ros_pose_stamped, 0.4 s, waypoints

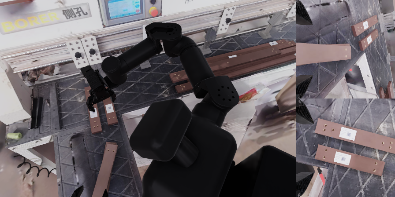R 474 -131 176, 13 -6 -99, -42 -91 0, 95. L 272 188 100, 35 -74 -57, -91 -42 -1, 98. Camera -1 179 1032, 30 -46 -84, -83 -55 0
right_pose: {position: {x: 0.4741, y: -0.1309, z: 0.1760}, orientation: {x: 0.974, y: -0.213, z: 0.070, w: 0.015}}
right_gripper: {position: 0.0952}
left_pose: {position: {x: 0.2719, y: 0.1876, z: 0.1002}, orientation: {x: 0.746, y: -0.477, z: 0.394, w: 0.246}}
left_gripper: {position: 0.0984}

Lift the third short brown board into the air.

right_pose: {position: {x: 0.4750, y: -0.1299, z: 0.1756}, orientation: {x: 0.974, y: -0.214, z: 0.070, w: 0.014}}
right_gripper: {position: 0.0947}
left_pose: {position: {x: 0.2629, y: 0.1950, z: 0.0986}, orientation: {x: 0.746, y: -0.479, z: 0.389, w: 0.248}}
left_gripper: {position: 0.0994}
